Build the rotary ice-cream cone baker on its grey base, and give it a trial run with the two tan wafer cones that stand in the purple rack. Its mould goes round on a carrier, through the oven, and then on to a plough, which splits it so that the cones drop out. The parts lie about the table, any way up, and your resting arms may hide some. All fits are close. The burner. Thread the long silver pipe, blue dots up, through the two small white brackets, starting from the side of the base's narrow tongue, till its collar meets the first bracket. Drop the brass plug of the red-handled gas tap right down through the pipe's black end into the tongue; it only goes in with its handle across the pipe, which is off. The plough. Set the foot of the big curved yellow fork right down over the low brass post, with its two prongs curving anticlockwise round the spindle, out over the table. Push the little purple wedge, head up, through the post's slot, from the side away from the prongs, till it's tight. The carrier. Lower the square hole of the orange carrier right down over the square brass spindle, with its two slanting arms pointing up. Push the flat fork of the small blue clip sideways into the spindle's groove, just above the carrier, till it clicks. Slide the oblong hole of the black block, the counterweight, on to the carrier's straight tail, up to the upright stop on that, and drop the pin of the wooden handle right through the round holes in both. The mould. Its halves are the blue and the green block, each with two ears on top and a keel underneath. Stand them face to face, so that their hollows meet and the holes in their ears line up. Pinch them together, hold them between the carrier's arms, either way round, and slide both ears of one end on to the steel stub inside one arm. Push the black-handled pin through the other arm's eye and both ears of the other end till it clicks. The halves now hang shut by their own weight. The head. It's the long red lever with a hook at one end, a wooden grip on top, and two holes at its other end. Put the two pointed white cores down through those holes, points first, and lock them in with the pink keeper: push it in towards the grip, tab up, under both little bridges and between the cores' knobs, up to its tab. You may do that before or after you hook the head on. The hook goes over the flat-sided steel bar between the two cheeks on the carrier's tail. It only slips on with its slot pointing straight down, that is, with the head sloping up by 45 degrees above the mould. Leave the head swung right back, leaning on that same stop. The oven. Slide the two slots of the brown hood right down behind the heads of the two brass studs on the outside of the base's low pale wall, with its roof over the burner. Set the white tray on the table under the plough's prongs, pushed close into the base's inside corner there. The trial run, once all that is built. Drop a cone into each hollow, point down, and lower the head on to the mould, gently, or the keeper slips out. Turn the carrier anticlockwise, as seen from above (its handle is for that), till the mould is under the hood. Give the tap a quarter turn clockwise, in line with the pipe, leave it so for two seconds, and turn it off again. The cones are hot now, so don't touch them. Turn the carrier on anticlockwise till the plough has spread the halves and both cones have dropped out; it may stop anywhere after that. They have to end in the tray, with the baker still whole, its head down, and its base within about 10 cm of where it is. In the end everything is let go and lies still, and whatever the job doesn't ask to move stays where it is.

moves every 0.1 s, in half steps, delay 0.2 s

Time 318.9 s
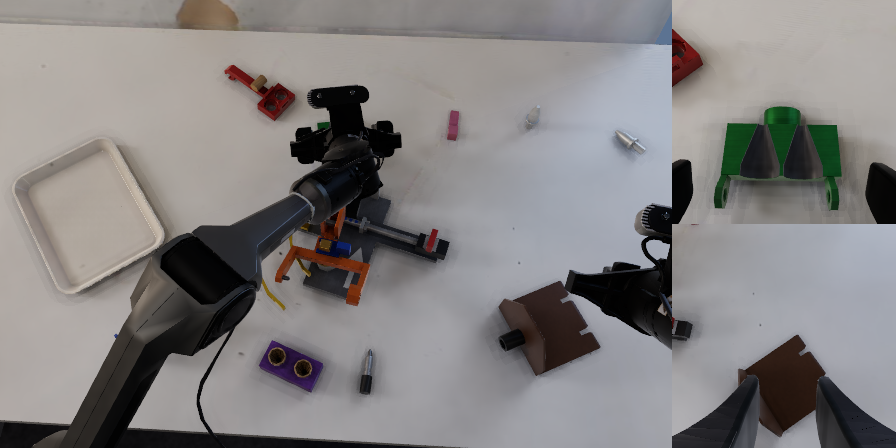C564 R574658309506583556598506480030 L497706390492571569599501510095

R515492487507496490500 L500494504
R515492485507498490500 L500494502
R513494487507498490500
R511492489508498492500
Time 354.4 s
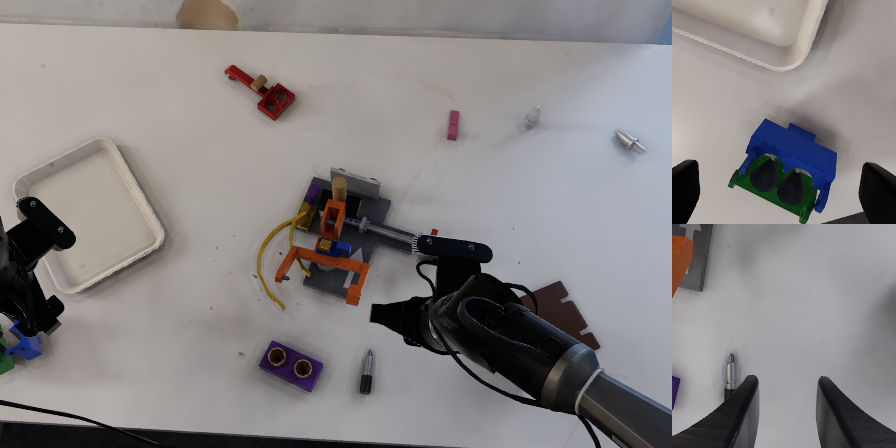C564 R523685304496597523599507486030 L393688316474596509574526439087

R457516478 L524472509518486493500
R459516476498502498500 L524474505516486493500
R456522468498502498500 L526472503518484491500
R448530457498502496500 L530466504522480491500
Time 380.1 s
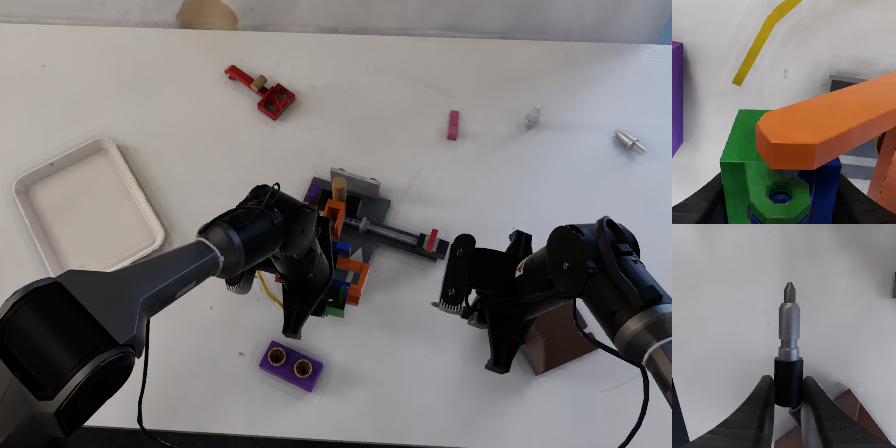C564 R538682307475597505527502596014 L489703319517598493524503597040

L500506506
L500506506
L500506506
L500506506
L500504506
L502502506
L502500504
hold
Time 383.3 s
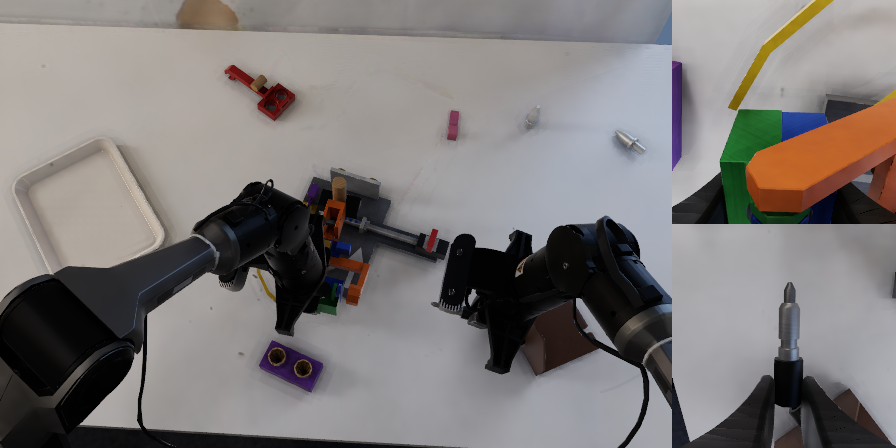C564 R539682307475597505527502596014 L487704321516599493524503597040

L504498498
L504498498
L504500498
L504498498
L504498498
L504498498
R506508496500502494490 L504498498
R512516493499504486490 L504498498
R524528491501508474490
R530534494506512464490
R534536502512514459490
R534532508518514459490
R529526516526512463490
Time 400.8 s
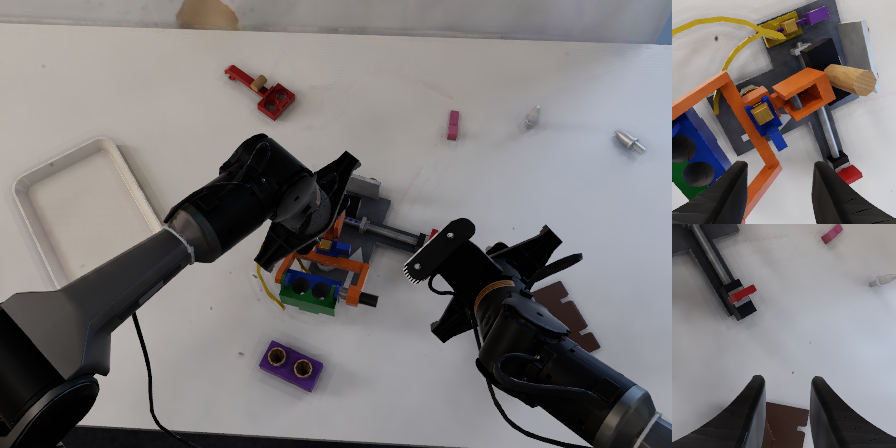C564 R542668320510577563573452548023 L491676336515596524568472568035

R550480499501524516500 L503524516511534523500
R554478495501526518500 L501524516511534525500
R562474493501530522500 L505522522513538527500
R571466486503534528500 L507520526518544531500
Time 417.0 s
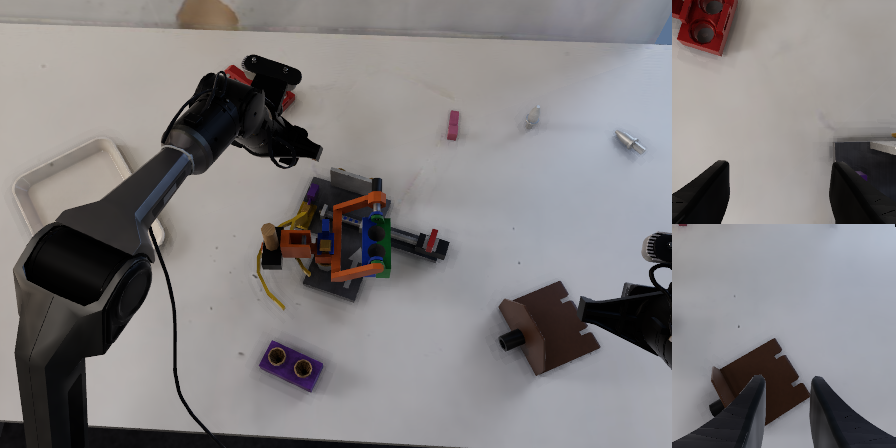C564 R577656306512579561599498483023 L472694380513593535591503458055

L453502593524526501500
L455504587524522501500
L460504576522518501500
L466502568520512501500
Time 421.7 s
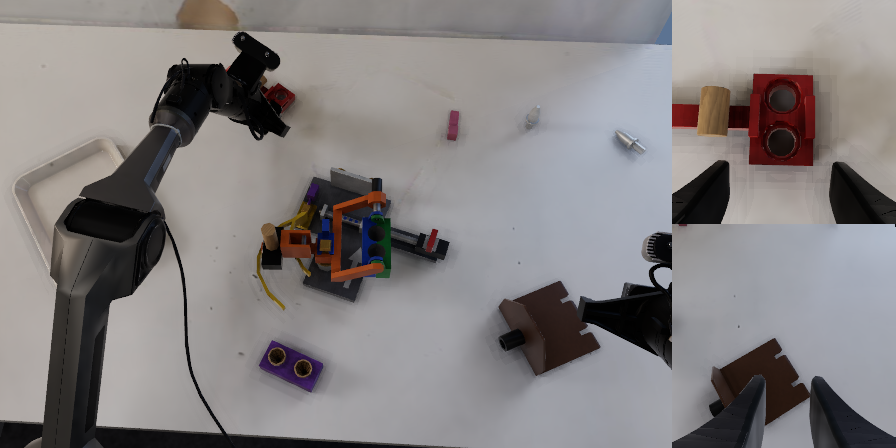C564 R577656306512579561599498483023 L464712406522586545580511441055

L504510508
L504506504500500502460
L504502502500500502460
L502500500498500502460
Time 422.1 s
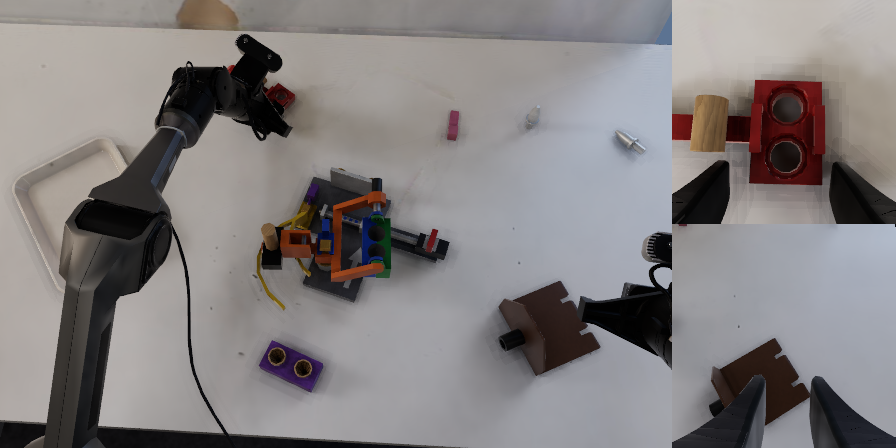C564 R577656306512579561599498483023 L465714408522586546580511441040

L502500498498500502463
L502500498498500502463
L502500498498500502463
L502476496
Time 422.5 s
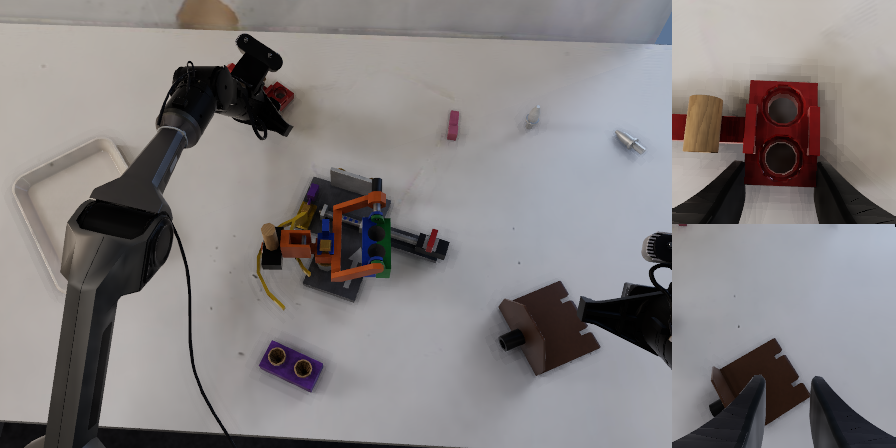C564 R577656306512579561599498483023 L465714408522586546580511441038

L502454496
L502446496
L502440500
L502448502
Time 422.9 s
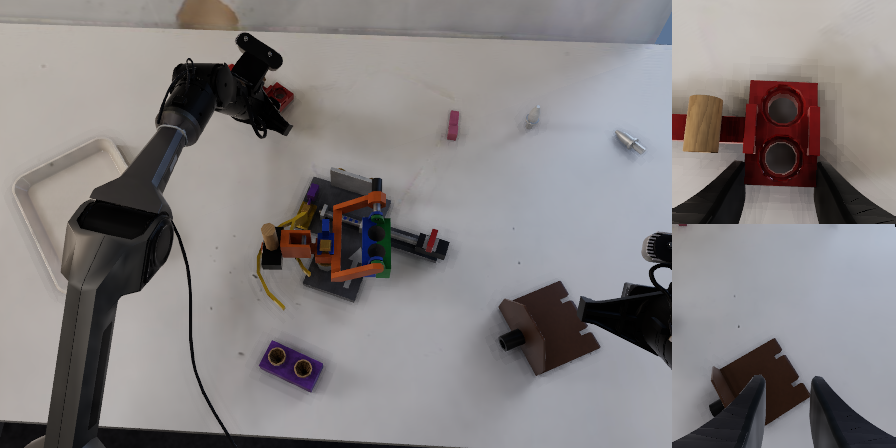C564 R577656306512579561599498483023 L465712407521587544580510441038

L502462502
L502474502
L502478502
L502478502
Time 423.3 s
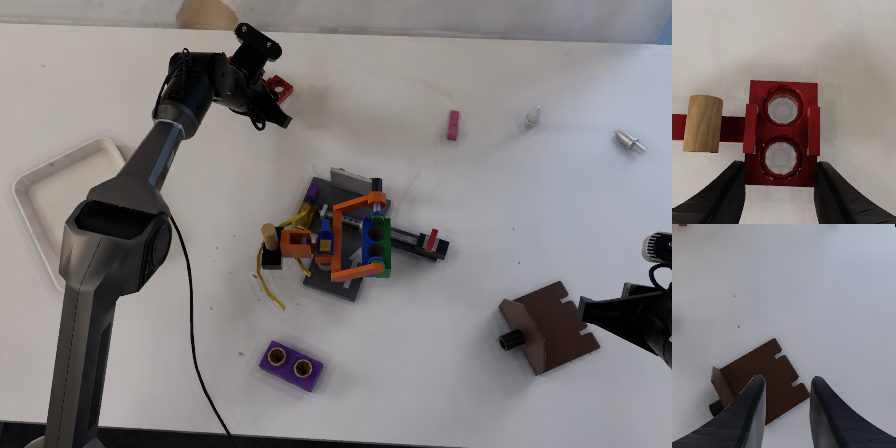C564 R577656306512579561599498483023 L465708407522587544580510441038

L502480502
L502480502
L502480502
L502480502
L502480502
L502480502
L502482500
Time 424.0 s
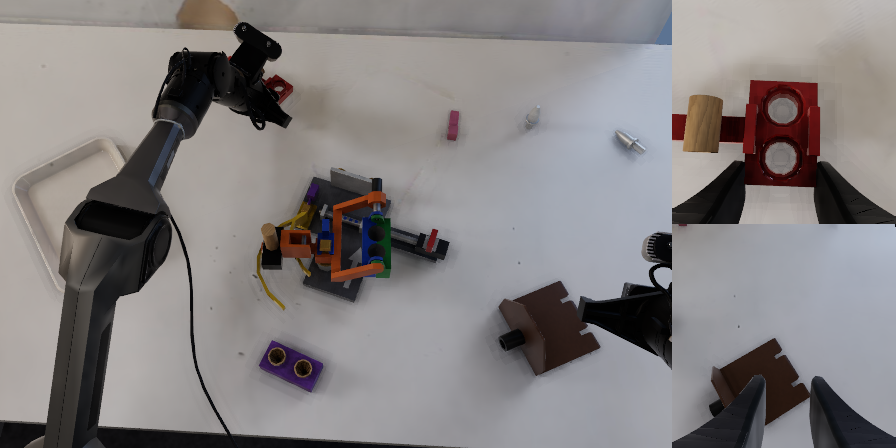C564 R577656306512579561599498483023 L465708407521587544580510441038

L502486500
L504490500
L504494500
L504494500
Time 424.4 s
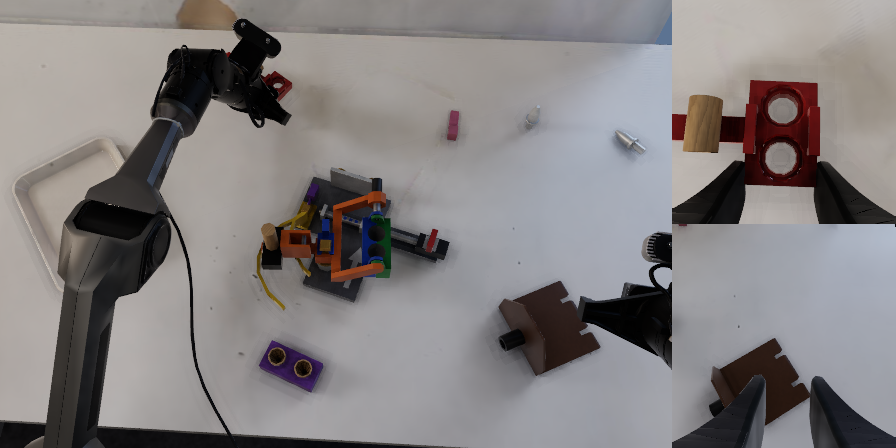C564 R577656306512579561599498483023 L465706408521587545580511441038

L504494498
L504496498
L504496500
L502496500
L502496498
L502496498
L502496500
L502496500
L502496498
L518484491502498496490
L533470482502496492490
L558450467501490482490
L578434458501488476490
L587426445500484470490
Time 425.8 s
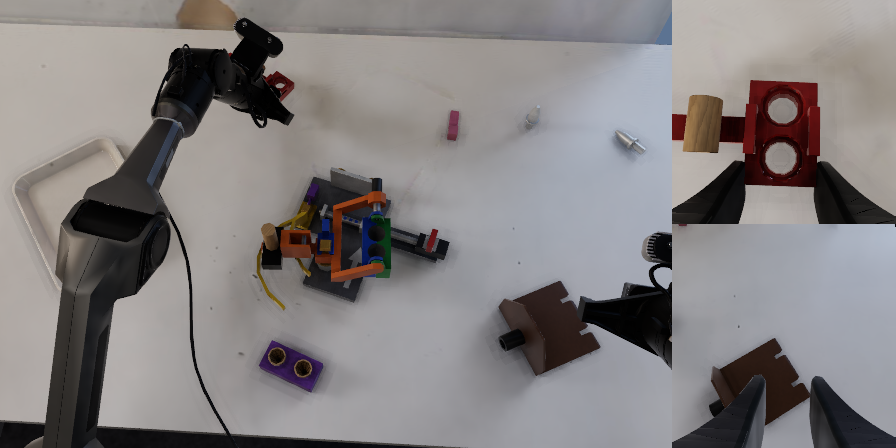C564 R577656306512579561599498483023 L468703405522586545582509443038

L589422437498482466490
L582426430498482464490
L578428424496480464490
L564438427494482466490
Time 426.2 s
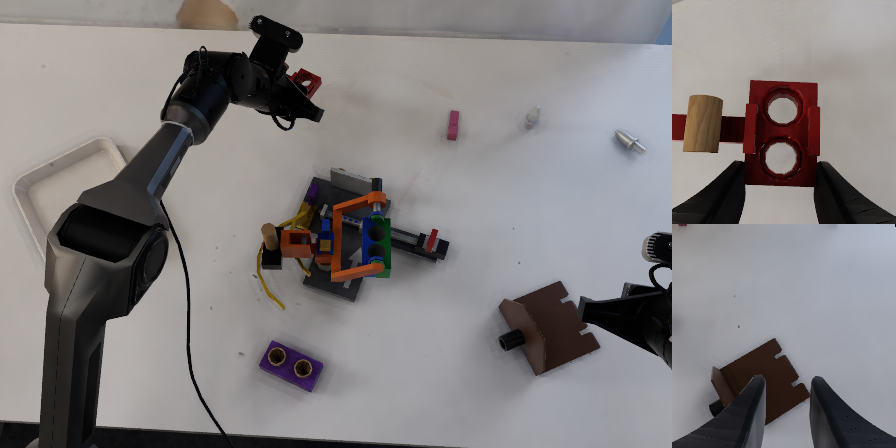C564 R577656306512579561599498483023 L482690395532583547587495451038

L554446431494482470490
L545454440495484474490
L539458438495484474490
L537458434493486474490
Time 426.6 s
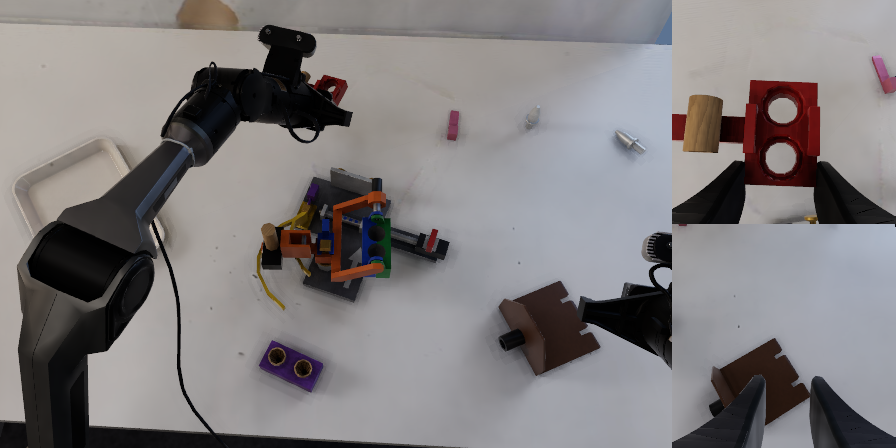C564 R577656306512579561599498483023 L491681383540579548589479460038

L535460434493486474490
L532462430493486474490
L528464426493484474490
L526466427493484474490
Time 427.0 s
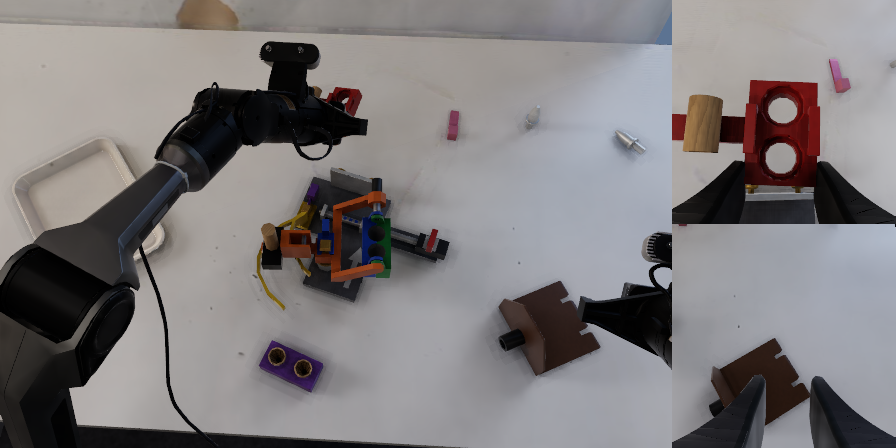C564 R577656306512579561599498483023 L496674372546575548589467468038

L520468425491484472490
L516470423489484473490
L512474425489484475490
L508476423489484475490
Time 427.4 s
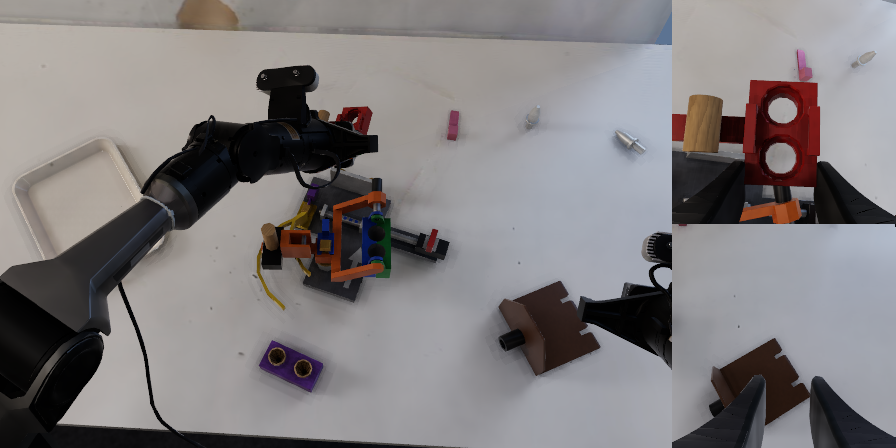C564 R577656306512579561599498483023 L500668359552571548585453477038

L506480420487484473490
L502484426489484475490
L498488426487484475490
L494492432487486477490
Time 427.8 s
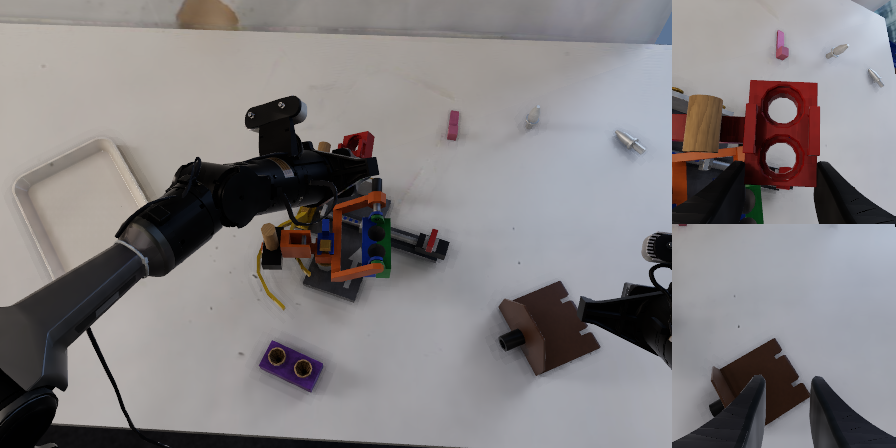C564 R577656306512579561599498483023 L501664345557567547580441488038

L493494438489486479490
L494496454491490484490
L494510470495492490490
L497522484498494494490
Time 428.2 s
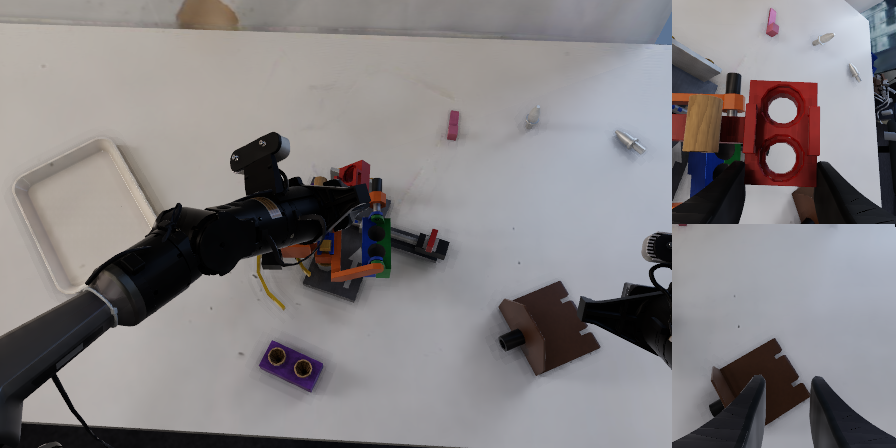C564 R577656306512579561599498483023 L500663335561564547573432498038

L497528490498496496490
L498522492
L498520496
L498522498
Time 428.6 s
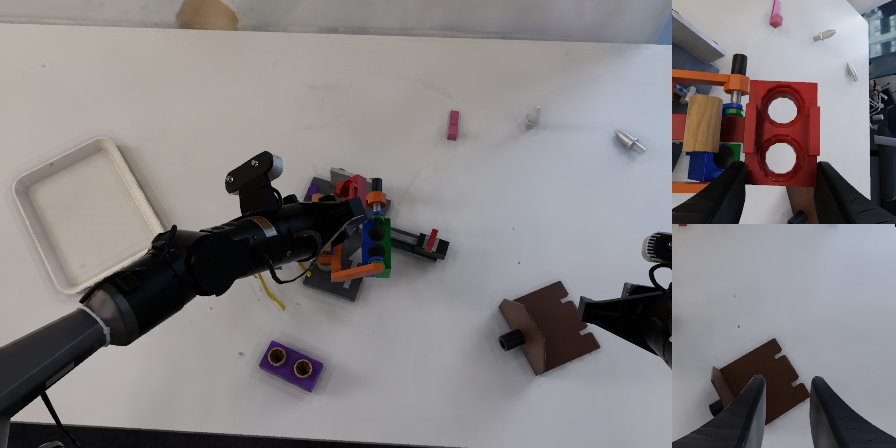C564 R577656306512579561599498483023 L499666332562563547571429502038

L500522500
L500522500
L498522502
L498528500
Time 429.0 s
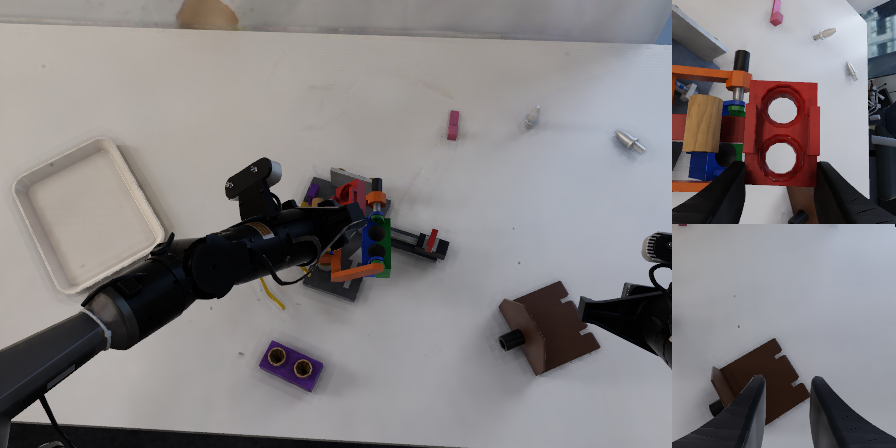C564 R577656306512579561599498483023 L499667332563562548570428501038

L498526500
L498522500
L498520500
L498520500
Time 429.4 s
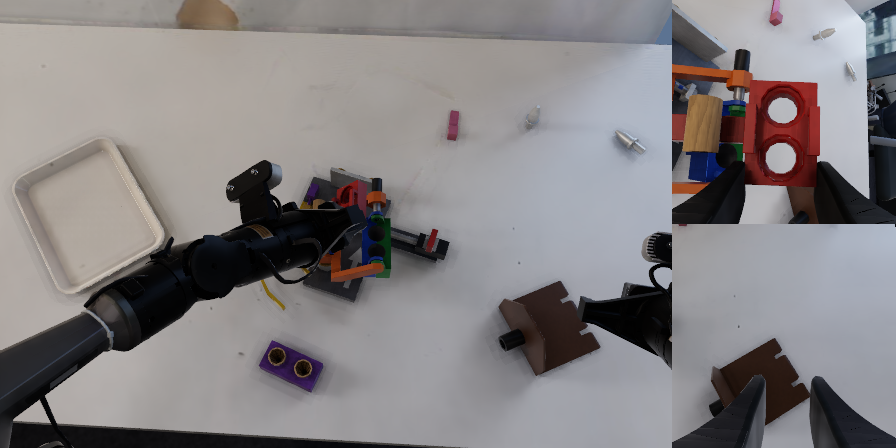C564 R577656306512579561599498483023 L499668332563561548570428501038

L498518500
L498518500
L498520500
L498518500
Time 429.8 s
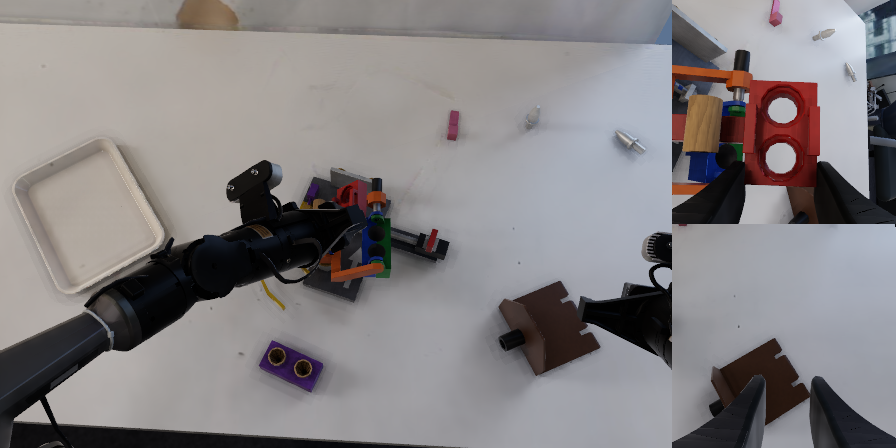C564 R577656306512579561599498483023 L499668332563561548570428501038

L498518500
L498518500
L498518500
L498518500
L498518500
L498518500
L498518500
L498518500
L498518500
L498518500
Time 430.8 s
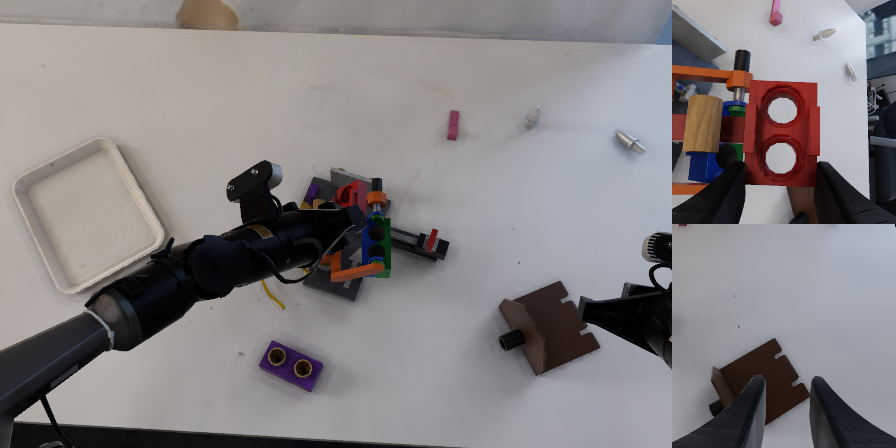C564 R577656306512579561599498483023 L499668332563561548570428501038

L498518500
L498518500
L498518500
L498518500
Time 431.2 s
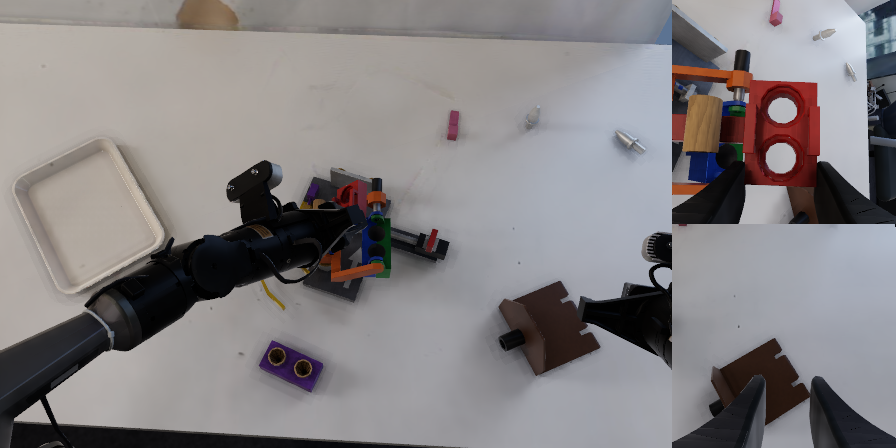C564 R577656306512579561599498483023 L499668332563561548570428501038

L498518500
L498518500
L498518500
L498518500
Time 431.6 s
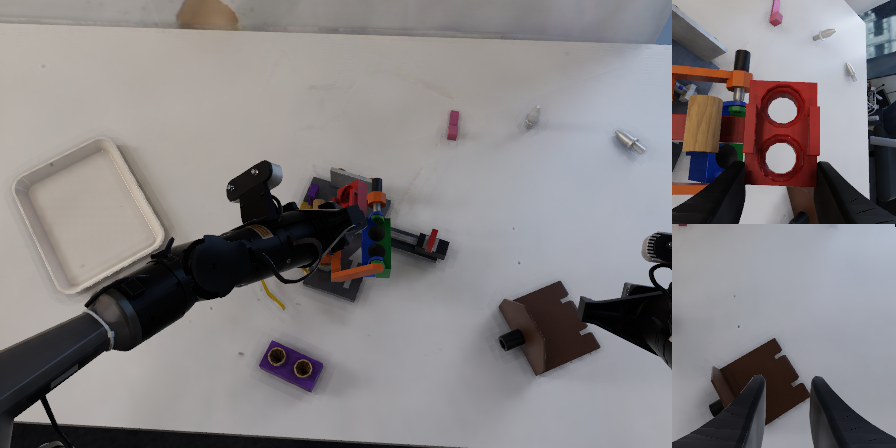C564 R577656306512579561599498483023 L499668332563561548570428501038

L498518500
L498518500
L498518500
L498518500
L498518500
L498518500
L498518500
L498518500
L498516500
L498510500
L498506500
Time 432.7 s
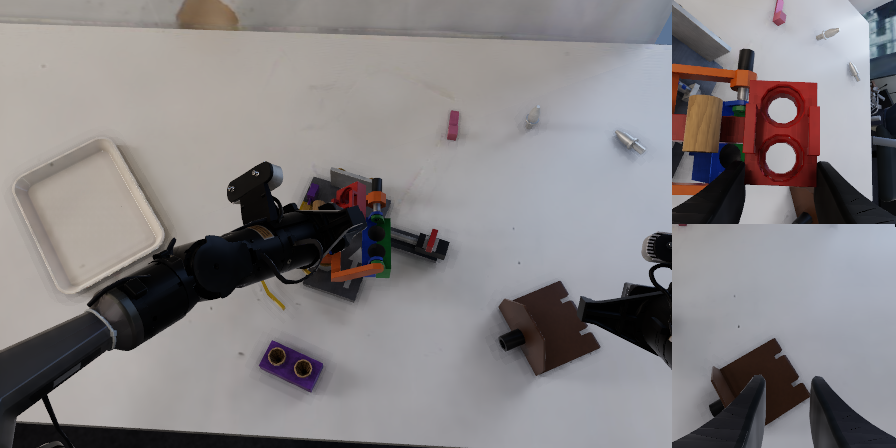C564 R577656306512579561599498483023 L499669332562562548570429501038

L498506500
L498506500
L498506500
L498506500
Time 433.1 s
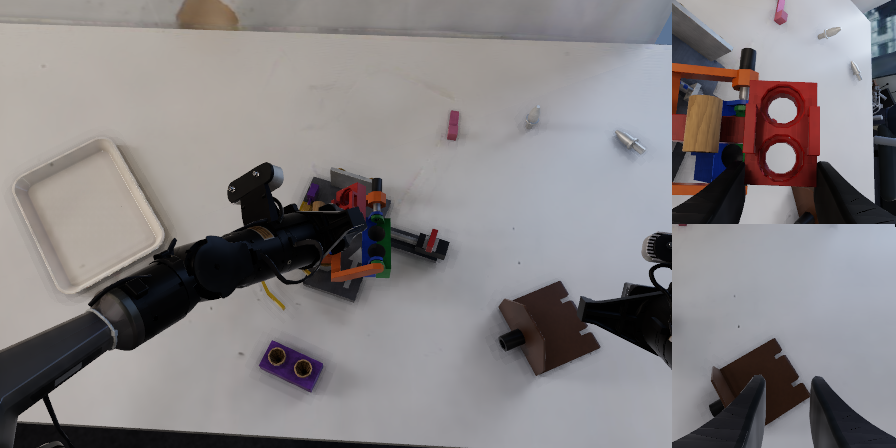C564 R577656306512579561599498483023 L499669332562562548571429501038

L498504500
L500504500
L500504500
hold
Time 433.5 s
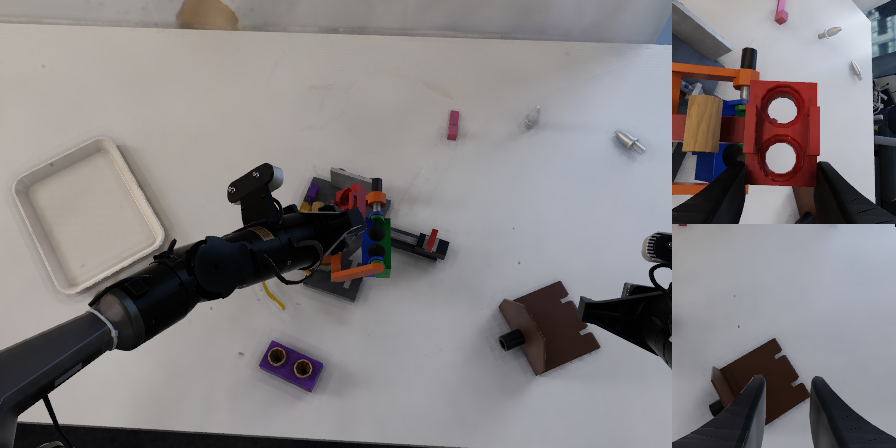C564 R577656306512579561599498483023 L499670332562562548571429501038

hold
L500504500
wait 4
L500504500
L500508498
L500510498
L500510498
L500506500
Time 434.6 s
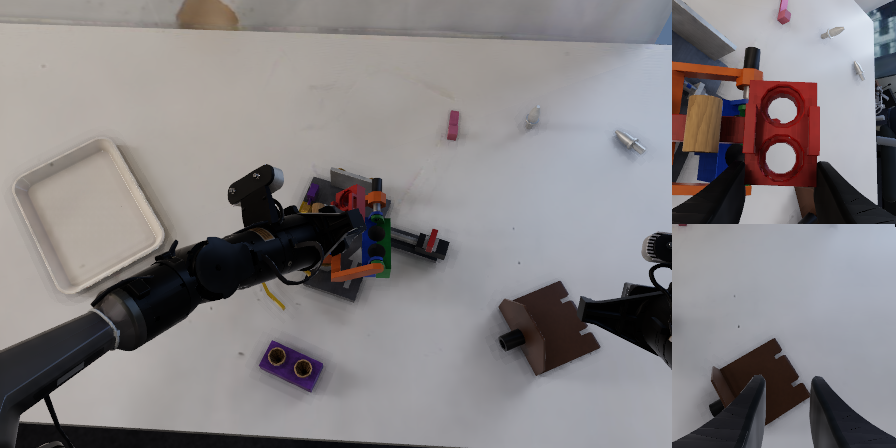C564 R577656306512579561599498483023 L499671332561563548571430501038

hold
hold
hold
hold
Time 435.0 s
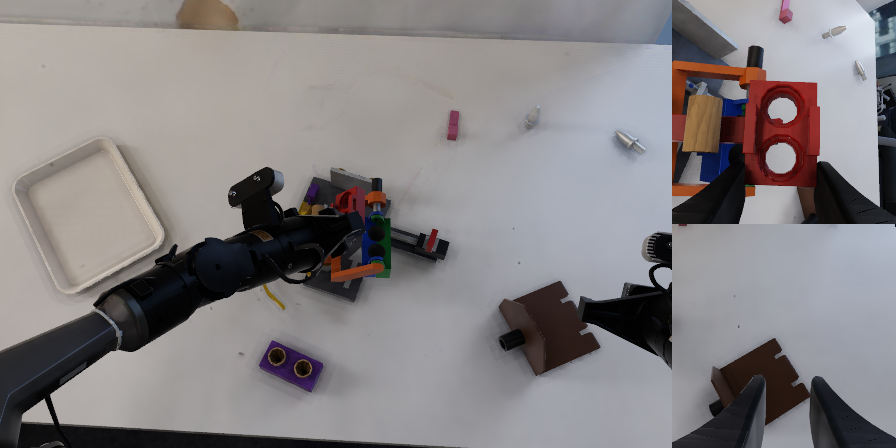C564 R577656306512579561599498483023 L499672332562563548571430501038

L502502500
L502506500
L502510500
L504512500
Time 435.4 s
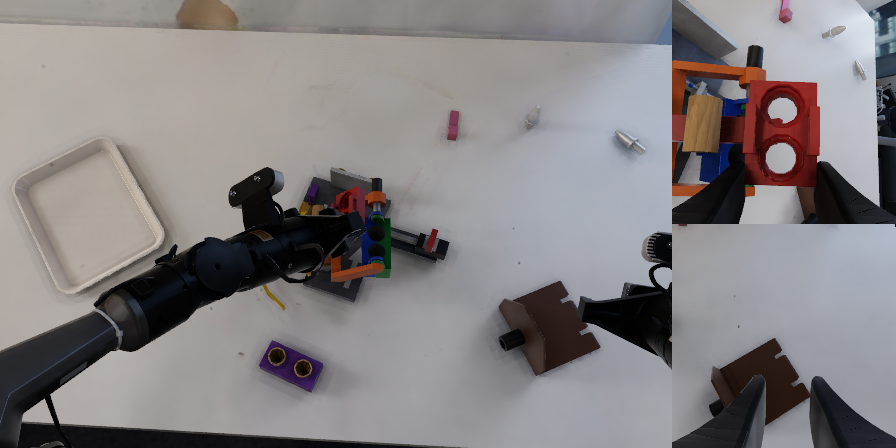C564 R577656306512579561599498483023 L499672332562563548571429501038

L504510500
L502508500
L500506498
L498504498
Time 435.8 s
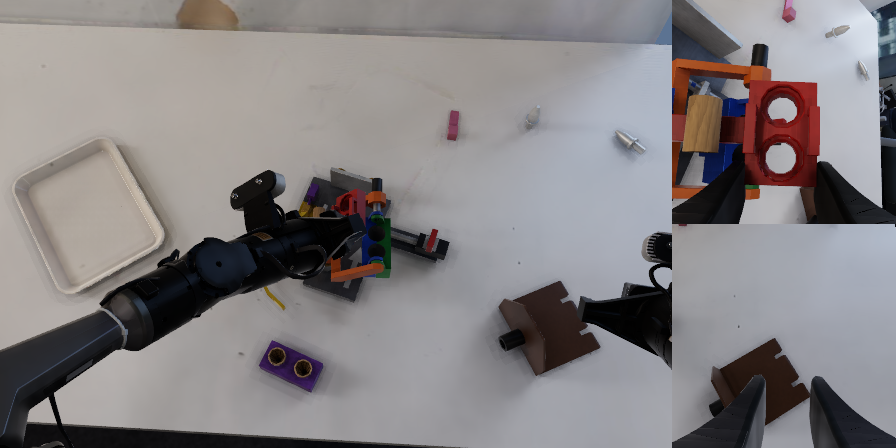C564 R577656306512579561599498483023 L499674332561563548571430501038

L498504498
L500506500
L500506500
L500508500
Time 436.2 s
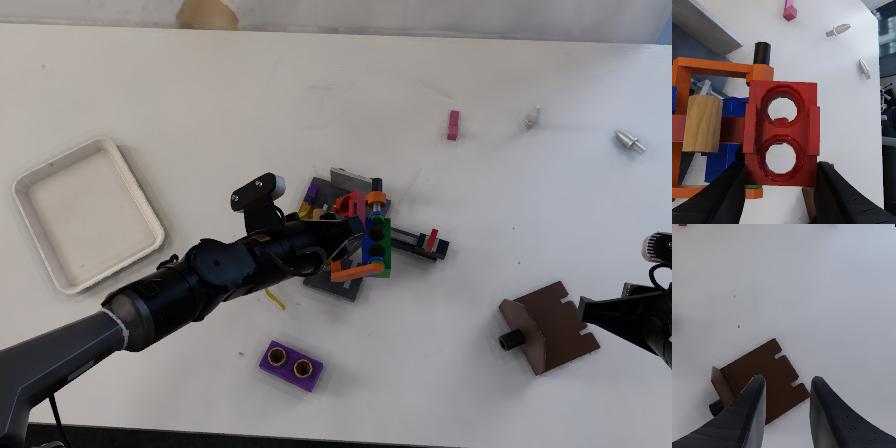C564 R577656306512579561599498483023 L499675332562562548571430501038

L500504500
hold
hold
hold
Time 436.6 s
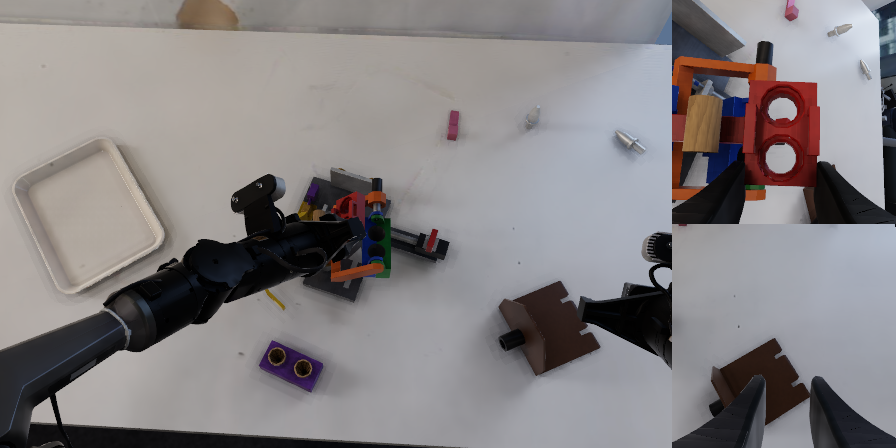C564 R577656306512579561599498483023 L499675332562562548571429501038

L502502500
L504504498500502504490
L508508500501502510490
L510510501499500514490
L514512501499500516490
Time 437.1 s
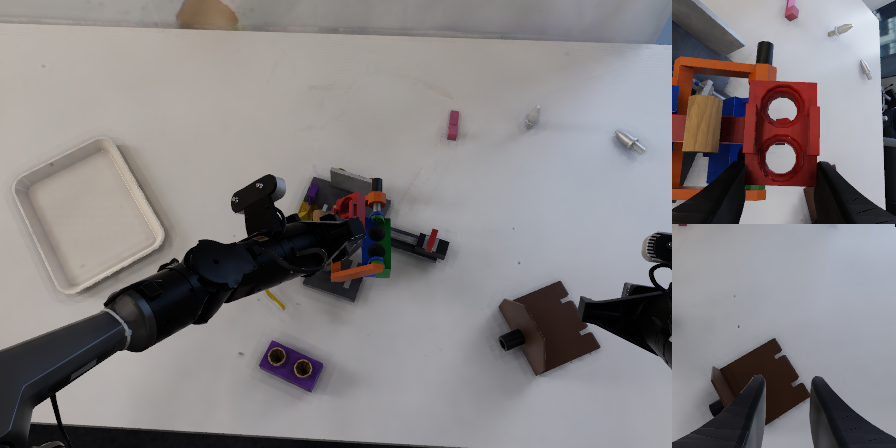C564 R577656306512579561599498483023 L500676332561563548572431500038

L516514501499500520490
L516516501499498522490
L516518501497498524490
L514518501497498524490
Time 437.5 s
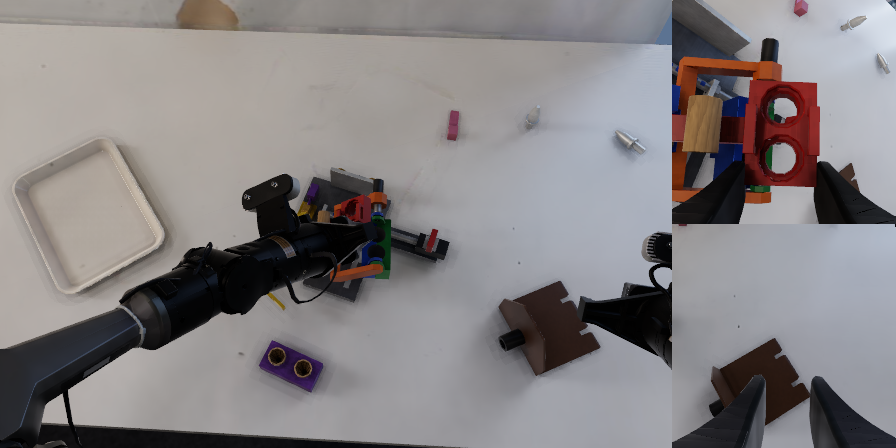C564 R577656306512579561599498483023 L502677332554569548579439499038

L512518501499498524490
L512520499499498522490
L510520501499496522490
L510520501499496522490
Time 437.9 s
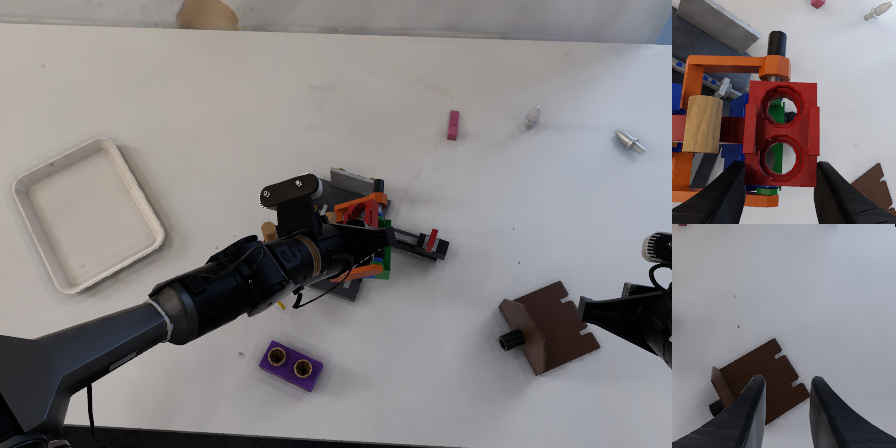C564 R577656306512579561599498483023 L504680332545576548586450498038

L508520502499496522490
L506514502499496516490
L504516502499496516490
L506516502499496518490
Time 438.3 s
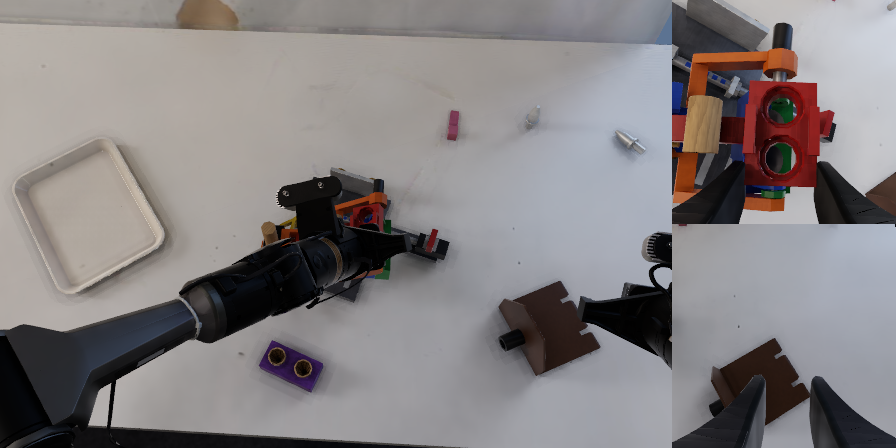C564 R577656306512579561599498483023 L506683332536580548592460498038

L504514500499496514490
L502512500499496512490
L502512502501496510490
L502510502501496510490
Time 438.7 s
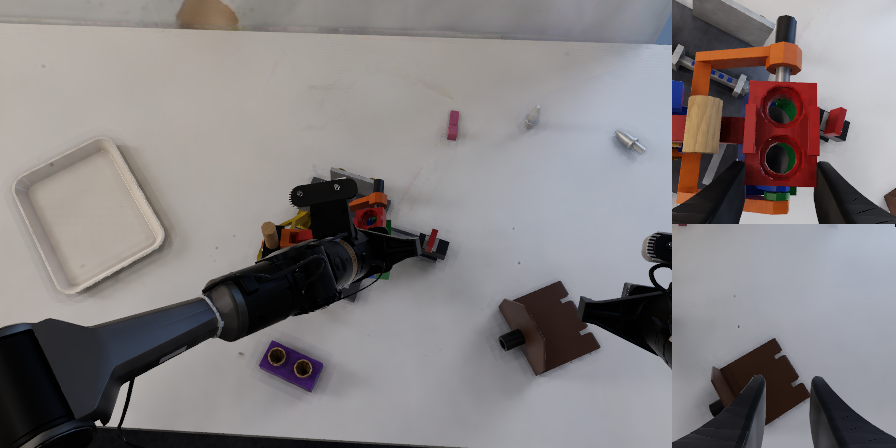C564 R577656306512579561599498483023 L506684332529583548595467498038

L502510502498496508490
L500506502498496506490
L500504502
L498504500
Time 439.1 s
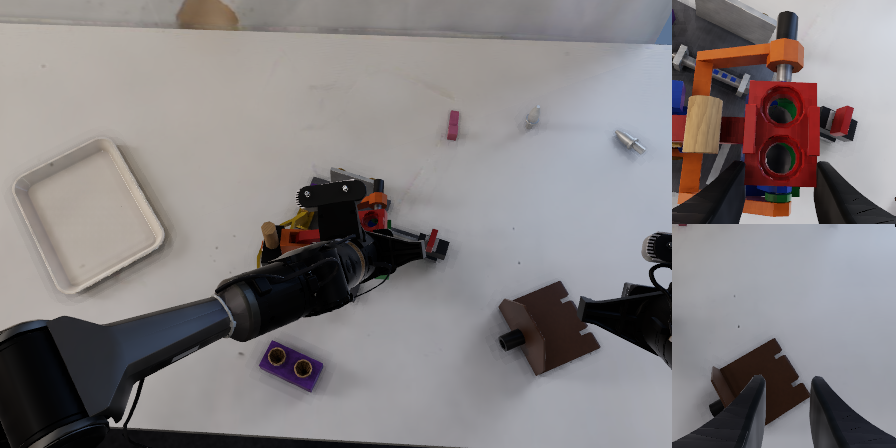C564 R577656306512579561599498483023 L507685332526584548596472498038

L498504500
hold
hold
hold
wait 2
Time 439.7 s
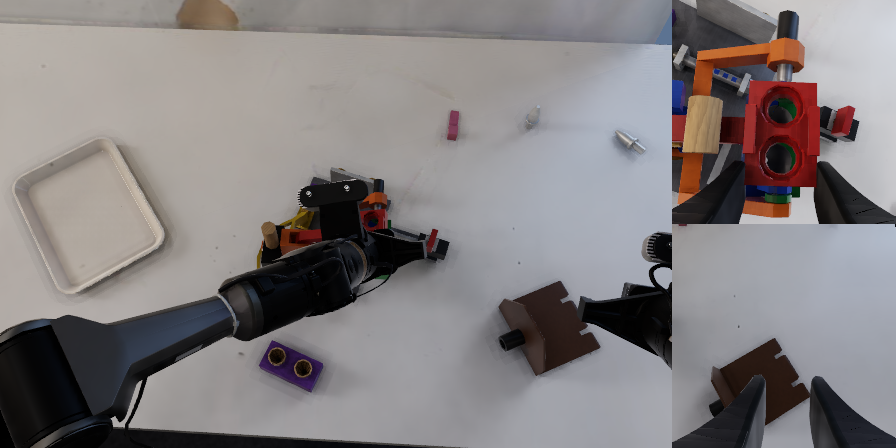C564 R577656306512579561599498483023 L507685332525584548596472498038

hold
hold
hold
L500504498500500502490
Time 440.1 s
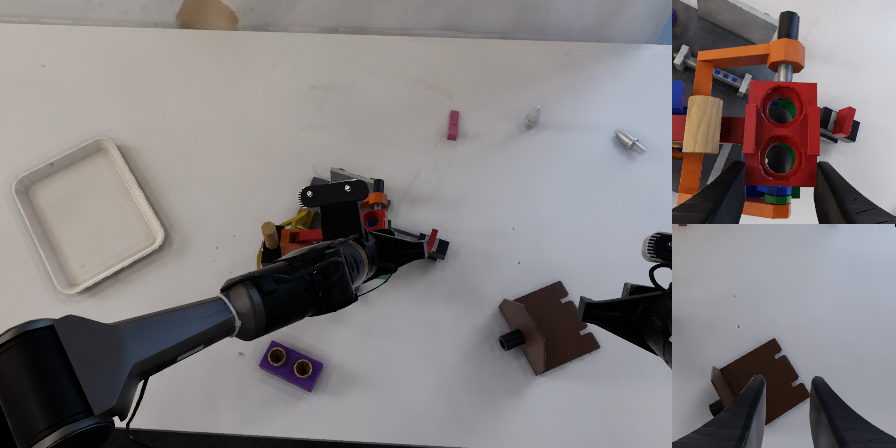C564 R577656306512579561599498483023 L507685332525584548596472499038

L500506496500502504490
L502506496500504506490
L502508496500504506490
L504510496501504510490
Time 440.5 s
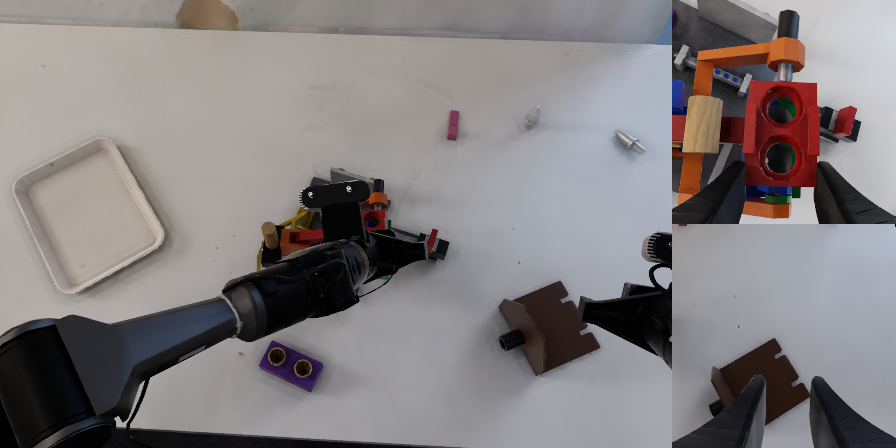C564 R577656306512579561599498483023 L507686332524584548596474498038

L504512496501502512490
L504512498499502512490
L504512498499502512490
L502512498501502512490
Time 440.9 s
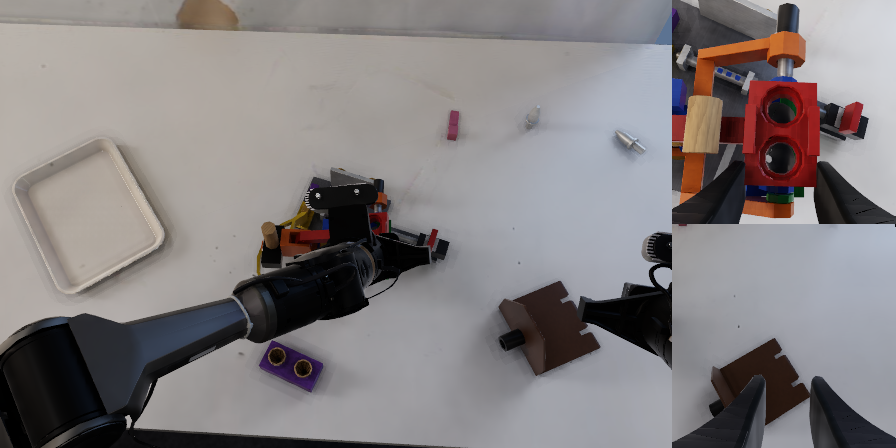C564 R577656306512579561599498483023 L508687331519585548598480497038

L502512498501502512490
L502514498501500512490
L502514500501500514490
L502514500499500514490
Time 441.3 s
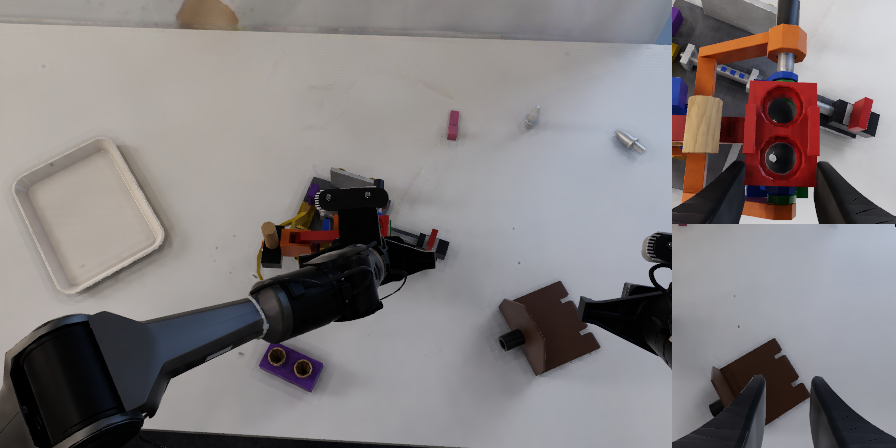C564 R577656306512579561599498483023 L508689331514586549599486497038

L502514500499500514490
L502514498501500514490
L502514498501502514490
L502512498501502510490
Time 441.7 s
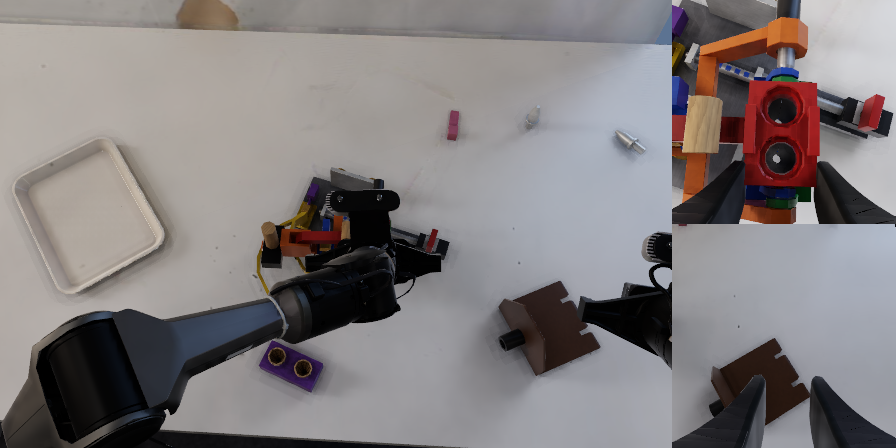C564 R577656306512579561599498483023 L509691331507587549600494497038

L502506500
hold
hold
hold
